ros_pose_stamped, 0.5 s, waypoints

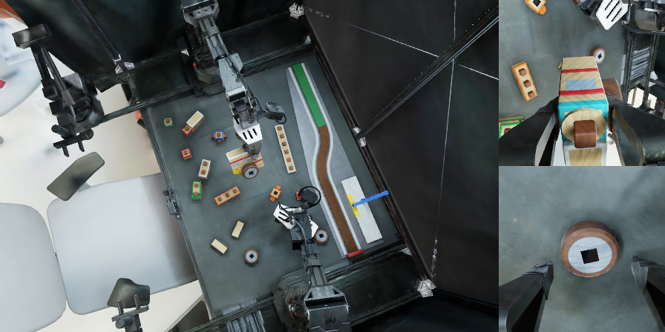R 57 -209 38, 0 -1 -100, 61 -79 1, 62. L -3 28 294, 2 -59 -81, 1 -81 59, 31. Camera -107 -197 1349, 8 18 -98, 93 -37 1
right_pose: {position: {x: 0.0569, y: -0.2088, z: 0.0378}, orientation: {x: 0.946, y: 0.324, z: -0.003, w: 0.006}}
right_gripper: {position: 0.0617}
left_pose: {position: {x: -0.0030, y: 0.0285, z: 0.2943}, orientation: {x: 0.950, y: 0.006, z: 0.009, w: 0.312}}
left_gripper: {position: 0.0312}

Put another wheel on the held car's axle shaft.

right_pose: {position: {x: 0.0571, y: -0.2083, z: 0.0138}, orientation: {x: 0.946, y: 0.325, z: -0.001, w: 0.004}}
right_gripper: {position: 0.0626}
left_pose: {position: {x: -0.0029, y: 0.0287, z: 0.2944}, orientation: {x: 0.950, y: 0.007, z: 0.009, w: 0.311}}
left_gripper: {position: 0.0000}
